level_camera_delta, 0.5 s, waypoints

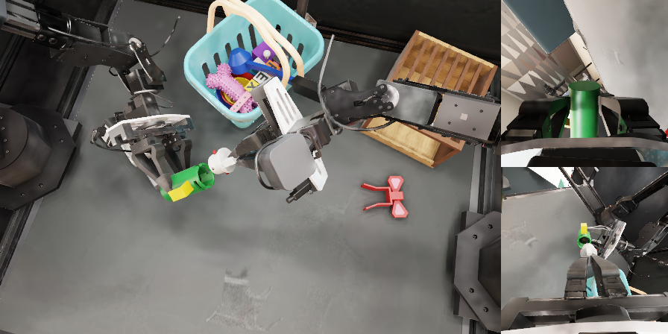R -26 487 161, -80 59 -12, -48 -51 72, 9. L -120 556 140, 34 28 -90, 49 76 42, 38. Camera 700, -1 96 29, 100 1 0

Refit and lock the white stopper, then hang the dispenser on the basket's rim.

R492506494498501500491 L500500500500500500462
